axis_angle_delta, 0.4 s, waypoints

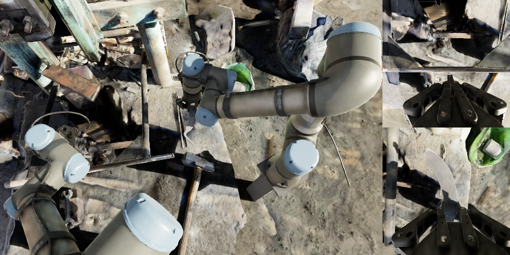R 429 -138 554, 0 1 -100, -27 -96 -1, 31. L 404 374 577, 2 -1 -100, -35 -94 0, 2. Camera -48 129 1520, 37 -21 -91, -49 -87 0

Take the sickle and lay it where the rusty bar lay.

right position: -3.2 -10.6 -7.7; gripper: 0.0
left position: 0.0 0.2 -3.4; rotation: 0.29 0.77 0.56 1.9; gripper: 0.0
